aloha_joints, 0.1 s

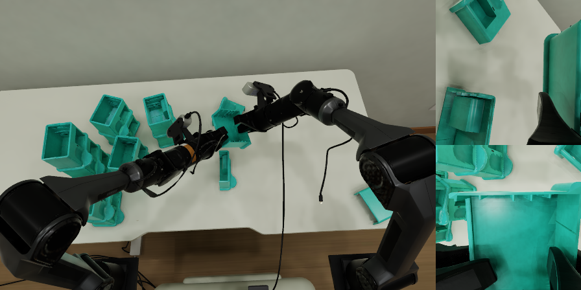R joints 20 117 -79 51 49 -28, 378 -40 166, 5 65 -76, 26 -74 -62, 7. L joints -35 100 -44 19 -20 -82, 339 27 182, 57 -60 -56, 14 -61 78, 25. Camera 25 8 852, 40 3 -91, -1 -100 -4
[-0.618, 1.749, -0.765, 0.338, -0.343, -1.436, 0.25, 0.348, 2.051, -1.371, 0.899, 0.855, -0.488, 0.07]

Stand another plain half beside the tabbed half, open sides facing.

[-0.627, 1.768, -0.782, 0.311, -0.355, -1.415, 0.00, 0.349, 2.051, -1.371, 0.899, 0.854, -0.488, 0.00]
